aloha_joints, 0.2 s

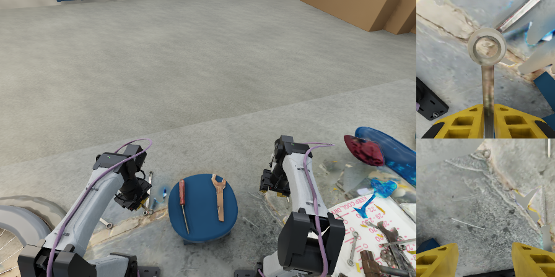R joints -8 89 79 -80 -1 5, 264 -267 156, 0 1 -100, -23 -97 -1, 44. L joints -6 74 69 -84 0 -65, 197 206 166, 0 -1 -100, 85 -53 0, 7. Camera -88 -35 837, 67 1 -75, 3 -100 1
[-0.113, 1.300, 1.200, -1.471, 0.007, -1.128, 0.08, -0.143, 1.547, 1.372, -1.391, -0.011, 0.091, 0.47]

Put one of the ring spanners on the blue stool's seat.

[-0.234, 1.297, 1.284, -1.557, 0.007, -1.083, 0.00, -0.280, 1.627, 1.354, -1.301, -0.002, -0.030, 0.48]
